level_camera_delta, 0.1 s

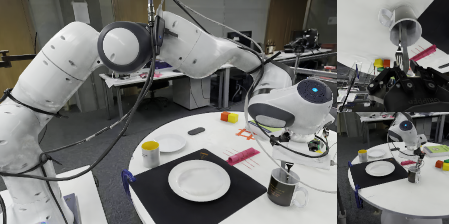R 403 414 623, 25 82 52, -90 -1 44, 36. Camera 577, -1 37 93, 100 4 0

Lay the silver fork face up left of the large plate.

R514512505500500499500
